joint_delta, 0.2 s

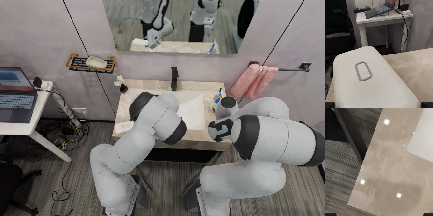R joints -2 -6 -9 -165 -33 162 -47, 351 -304 144, 6 -16 -98, 93 37 -1, 74. L joints -64 39 39 -144 49 141 -108, 373 247 36, 9 83 -55, 98 -16 -8, 76. Camera -148 15 1136, 52 4 -85, 6 -100 -1

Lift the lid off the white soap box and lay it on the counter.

R500500500500500500500499 L513516481504480499503496
